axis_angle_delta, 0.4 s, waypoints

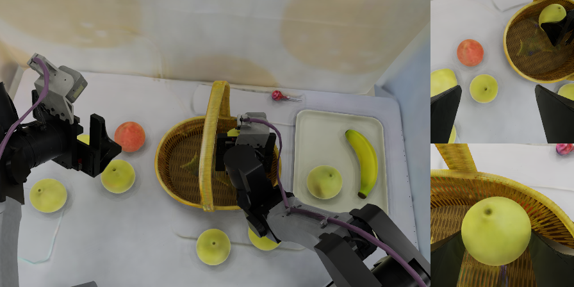R 352 -67 55, 91 5 -42, 3 -100 -5, 70. L 285 199 246, 64 -51 -58, -50 -85 19, 87. Camera 3 4 864, 40 -2 -92, -1 -100 2

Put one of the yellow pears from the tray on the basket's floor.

right position: 0.0 -0.2 -0.2; rotation: -0.80 0.56 0.22 0.7; gripper: 5.7
left position: 0.0 0.0 0.0; rotation: -0.46 -0.20 -0.87 0.1; gripper: 8.7
